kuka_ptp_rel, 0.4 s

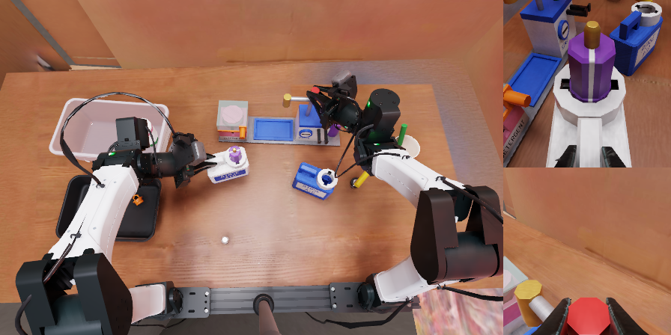R joints 4 103 56 36 -37 -7, 491 -127 208, 75 64 -16, 65 -76 0, 20. L joints 6 90 59 -40 59 73, 323 136 176, 24 -84 -48, -97 -24 -7, 14. Camera 68 36 801, 35 0 -94, -3 -100 -1

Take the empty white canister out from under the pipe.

R: GRIP(14.6)
L: PTP_REL {A1 0.15, A2 3.43, A3 -4.71, A4 8.53, A5 -0.12, A6 -0.42}
L: GRIP(0.0)
